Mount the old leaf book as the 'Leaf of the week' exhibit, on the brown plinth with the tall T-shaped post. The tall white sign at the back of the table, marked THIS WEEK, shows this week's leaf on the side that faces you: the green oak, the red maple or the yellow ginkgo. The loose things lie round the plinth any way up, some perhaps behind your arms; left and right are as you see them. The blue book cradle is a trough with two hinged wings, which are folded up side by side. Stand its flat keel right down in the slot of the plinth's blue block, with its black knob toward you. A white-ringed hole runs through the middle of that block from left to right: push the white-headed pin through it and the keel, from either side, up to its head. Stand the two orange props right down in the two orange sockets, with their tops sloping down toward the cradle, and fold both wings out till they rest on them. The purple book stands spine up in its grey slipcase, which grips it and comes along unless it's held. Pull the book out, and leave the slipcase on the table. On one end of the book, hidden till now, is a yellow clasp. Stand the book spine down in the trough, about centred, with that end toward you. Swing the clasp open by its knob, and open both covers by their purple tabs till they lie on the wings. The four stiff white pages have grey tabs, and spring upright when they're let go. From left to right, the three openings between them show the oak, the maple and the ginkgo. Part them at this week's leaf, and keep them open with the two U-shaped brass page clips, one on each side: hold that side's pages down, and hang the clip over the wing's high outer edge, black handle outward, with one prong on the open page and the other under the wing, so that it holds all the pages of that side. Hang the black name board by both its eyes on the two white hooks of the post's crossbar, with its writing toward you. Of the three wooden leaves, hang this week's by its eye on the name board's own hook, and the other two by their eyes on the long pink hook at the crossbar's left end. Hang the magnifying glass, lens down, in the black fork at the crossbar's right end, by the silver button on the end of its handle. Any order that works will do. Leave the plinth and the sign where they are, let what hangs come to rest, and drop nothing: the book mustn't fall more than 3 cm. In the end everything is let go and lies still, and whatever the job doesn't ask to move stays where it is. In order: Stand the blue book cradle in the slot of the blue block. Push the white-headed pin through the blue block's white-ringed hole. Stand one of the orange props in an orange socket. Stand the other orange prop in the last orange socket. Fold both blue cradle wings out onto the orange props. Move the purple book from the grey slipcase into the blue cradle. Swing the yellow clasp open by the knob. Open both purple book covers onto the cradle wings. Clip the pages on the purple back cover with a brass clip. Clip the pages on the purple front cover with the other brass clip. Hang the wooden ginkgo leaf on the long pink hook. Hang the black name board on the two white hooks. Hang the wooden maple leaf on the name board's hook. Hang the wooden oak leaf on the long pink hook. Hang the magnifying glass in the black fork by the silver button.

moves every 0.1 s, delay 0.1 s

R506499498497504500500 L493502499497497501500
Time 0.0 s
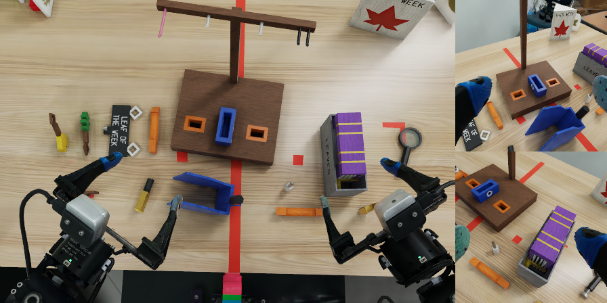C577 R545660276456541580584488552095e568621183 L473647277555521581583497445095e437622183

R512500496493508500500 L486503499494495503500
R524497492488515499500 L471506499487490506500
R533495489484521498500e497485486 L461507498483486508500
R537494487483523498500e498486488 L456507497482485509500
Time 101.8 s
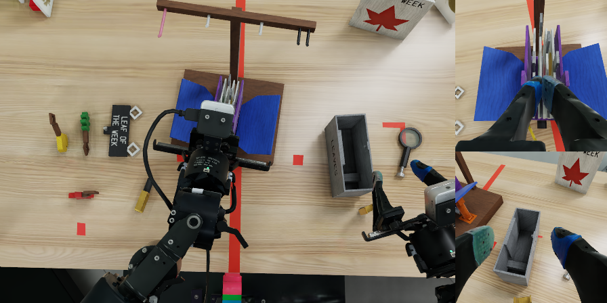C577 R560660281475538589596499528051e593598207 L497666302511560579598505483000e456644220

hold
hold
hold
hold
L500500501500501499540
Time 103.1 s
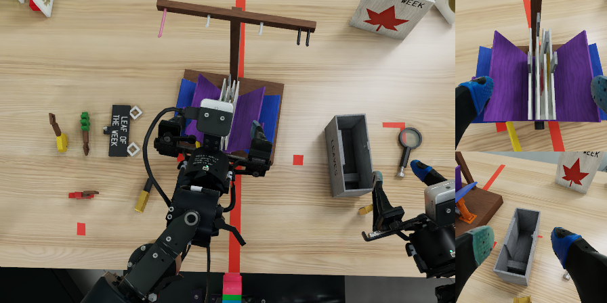C577 R560660281475538589596499528051e593598207 L497667302514560579598502481093e456644219

L499510497
L499517495
L499521495
L499525493
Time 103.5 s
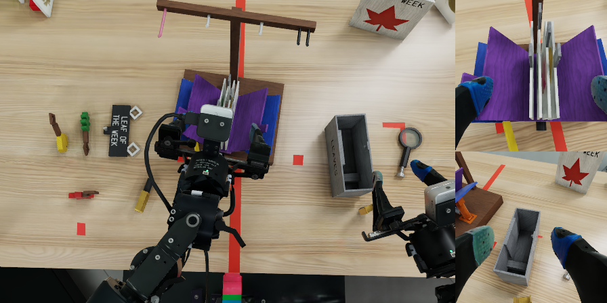C577 R560660281475538589596499528051e593598207 L497672302513559580598504482093e457644217

L499525492
L500520493
L500516494
L501509497
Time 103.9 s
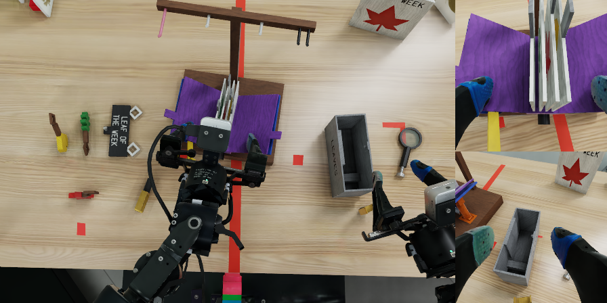C577 R560660281475538589596499528051e593598207 L496678300513558580598504481093e457644216

L500506497
L499505497
L499505497
L500505497
L500505497
L499505497
L499505497
L499504497
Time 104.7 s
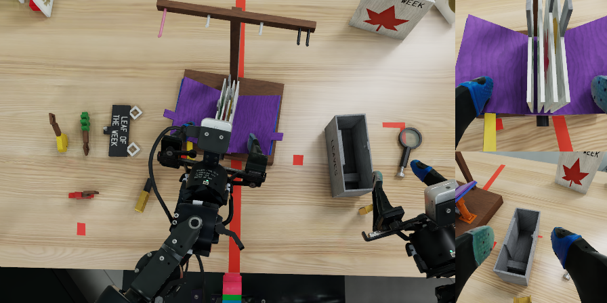C577 R560660281475538589596499528051e593598207 L497679301513558580598503482093e457644215

L500504497
L500504497
L500503498
L500503498
L500503498
L500502498
L500502498
L500502498
L500502499
L500502498
L500502498
L500502499
L500502499
L499496495499500500460
L498490490499500500460
L495475486502500500460
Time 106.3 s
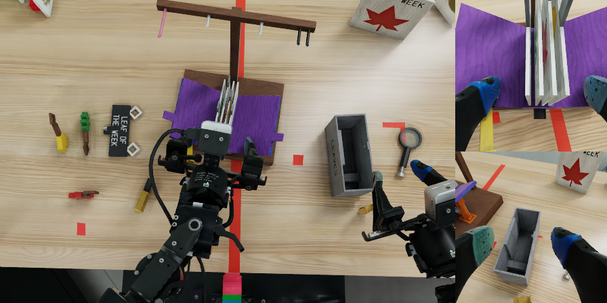C577 R560660281475538589596499528051e593598207 L496681296513564576598502482060e456644213

L493460486506501500474
L480471482506503501487
L467488478504504502500
L458502474501504502500e469479466
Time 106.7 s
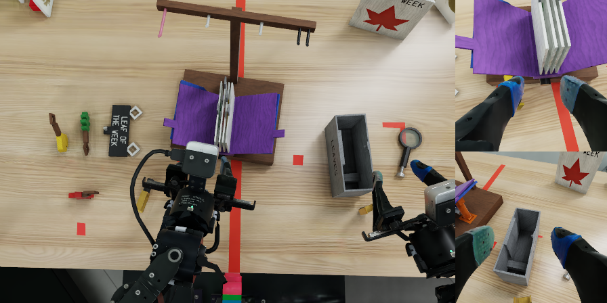C577 R560660281475538589596499528051e593598207 L488678285514567573598502479035e447639204

L458504474501505501500e470474468
L457505475502504502500
L457507475502505503500
L460508475501506502500
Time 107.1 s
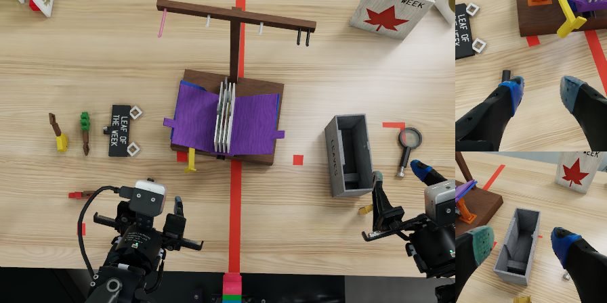C577 R560660281475538589596499528051e593598207 L470685271517572567596501473035e435629194

L460509476500506502500
L474513493502504501500
L488517511503503501500
L502510523505502500500
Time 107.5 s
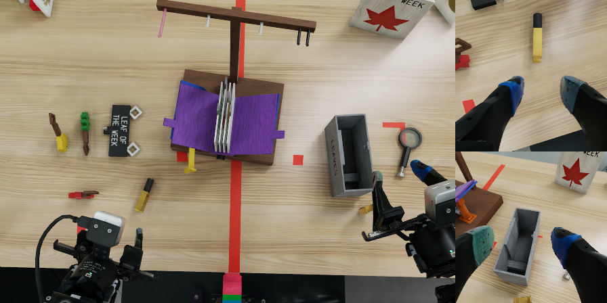C577 R560660281475538589596499528051e593598207 L456694262518577561595502469035e429622191

L508503525507502499500
L510496520507503499500
L507491516507503500500
L507489514507503500500
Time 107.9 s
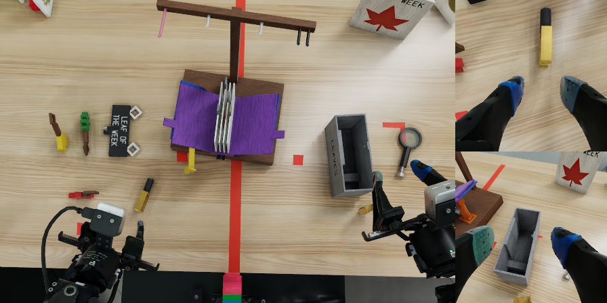C577 R560660281475538589596499528051e593598207 L457698265518577561595502470035e430626194

L507489513507503500500
L507489513507503500500
L507488514507503500500
L505492510505502500500
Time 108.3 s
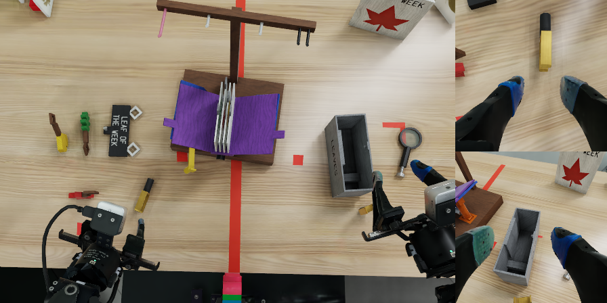C577 R560660281475538589596499528051e593598207 L457697267518575563595503469035e430626194

L503494506503501500500
L502497503
L501498502
hold
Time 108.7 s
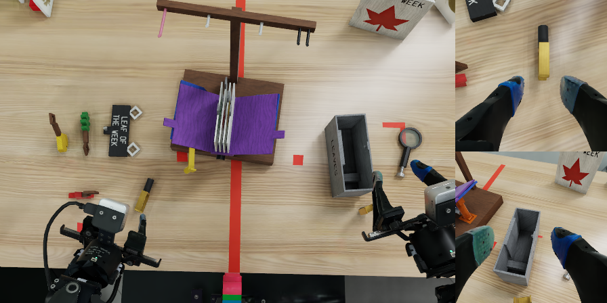C577 R561660281475538589596499528051e593598207 L458696268519574565595503469035e431627195

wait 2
L502503505500500498500
L505507510
L505510512499499497500
L505510511499500496500
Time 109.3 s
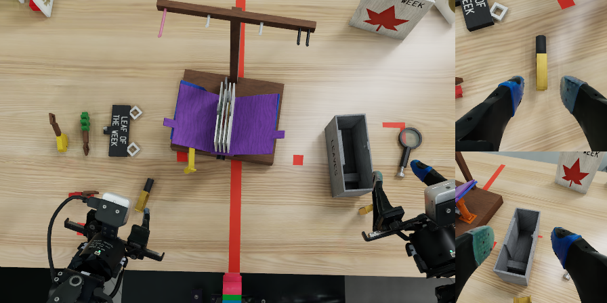C577 R561660281475538589596499528051e593598207 L460697272522572566595501468035e432629197

L503508508499500497500
L502506505
L501504502
L500503500
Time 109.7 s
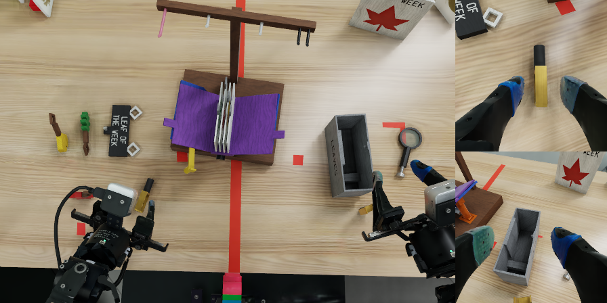C577 R561660281475538589596499528051e593598207 L461699275523572565594500467035e433631199

L499502499
hold
hold
hold
hold
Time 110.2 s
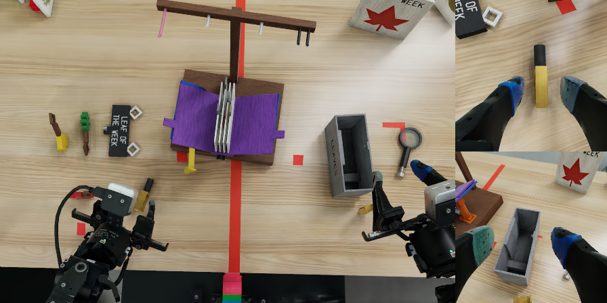C577 R561660281475538589596499528051e593598207 L461700274523572565594499467035e433632199

hold
hold
R495500499498500504484 L500500500500499499465
R489500498497500508484 L500500500500499499465
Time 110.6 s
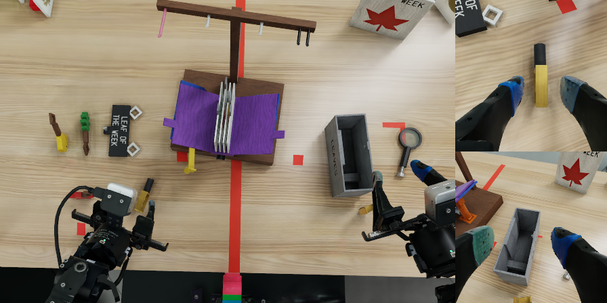C577 R561660281475539589596500527044e593598206 L461700274523572565595498468020e433632199

R477500496493499516492 L500500500500500500480
R467500495490499523500 L500500500500500500490
R463499495490499525500 L500500500500500500490
R464499494490499525500 L500500500500500500490
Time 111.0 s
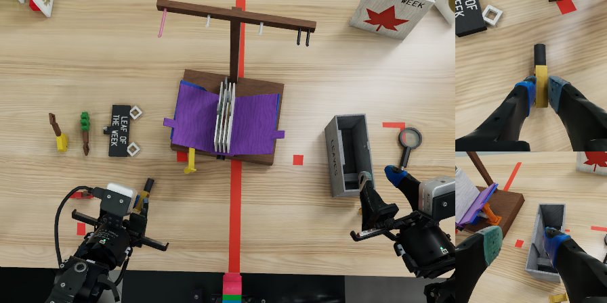C577 R550661279463541583592530526036e592602205 L461700274524572565595498468011e433631199

R464498494490499525500 L500494500
R463498495490499525500 L500488500
R463498495490499526500e485527486 L501475500
R463498495490499526500e482528485 L499466500
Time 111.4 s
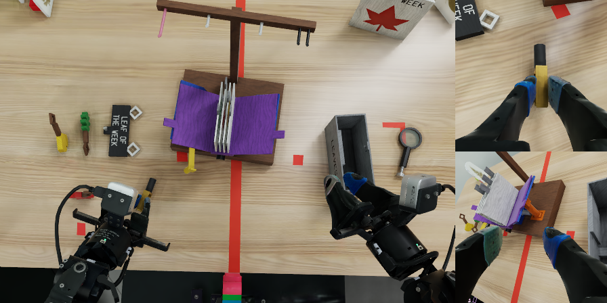C577 R535661276447538576574564519036e588609202 L462696274524573564595497468011e432630198

R468497497491500523500 L504463501503504498490
R471498497491500521500 L509465500505509496490
R479500496493499515500 L517472498507517494490
R487500498496499509500e483516488 L523475498509522491490
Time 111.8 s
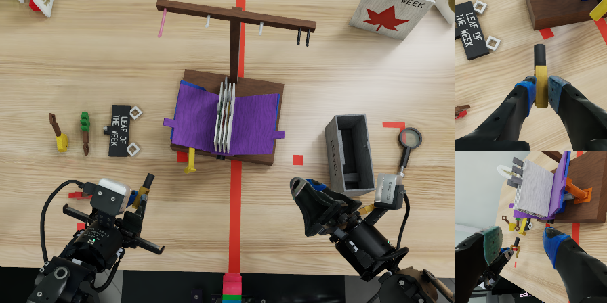C577 R523660275437530572552585510036e583618198 L466682274536567565589494455011e426624197

R495500500499500505500e485512487 L525477498510524490490
L526478498510524491490
L530480500510524492490
L535482502511524492490
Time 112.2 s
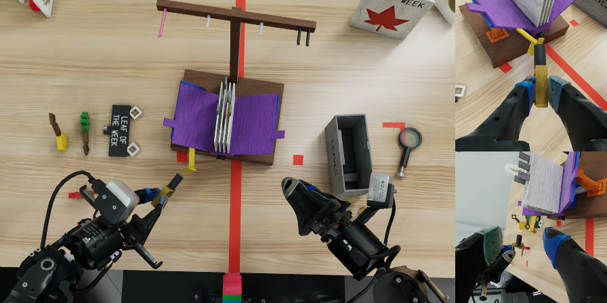C577 R522660275436528572548587509036e578621195 L478673273567550555568489427011e423624203

Re487507489 L543484507510524493490
Re484508487 L549485511509523494490
L553485514509521494490
L552489515508519496490e518518546
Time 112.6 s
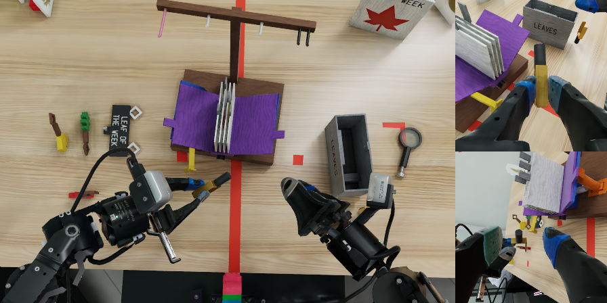C577 R522659275436527572548587509036e575623193 L497666277587535535540493409011e427630214

L539493511505514498490e511508540
Re484508489 L524495508504509499490
Re484507489 L510498505502504499490
L504500501
